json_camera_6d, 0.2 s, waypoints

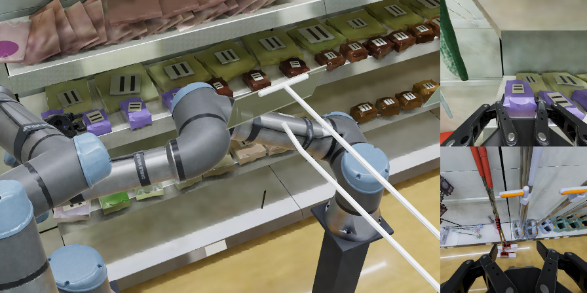R -202 356 718, 19 94 27, -92 27 -28, 87. L -460 -59 1537, -40 -41 82, 91 -29 30, 60. Camera 1080, 0 -73 -69
{"right": {"position": [-0.202, 0.356, 0.718], "rotation": [0.342, 0.197, -0.919, -0.920, 0.270, -0.284], "gripper": 0.087}, "left": {"position": [-0.460, -0.059, 1.537], "rotation": [-0.112, -0.866, -0.488, 0.911, -0.285, 0.296], "gripper": 0.060}}

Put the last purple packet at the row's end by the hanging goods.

{"right": {"position": [-0.202, 0.356, 0.718], "rotation": [0.342, 0.197, -0.919, -0.920, 0.270, -0.285], "gripper": 0.087}, "left": {"position": [-0.460, -0.057, 1.539], "rotation": [-0.114, -0.865, -0.488, 0.911, -0.287, 0.295], "gripper": 0.019}}
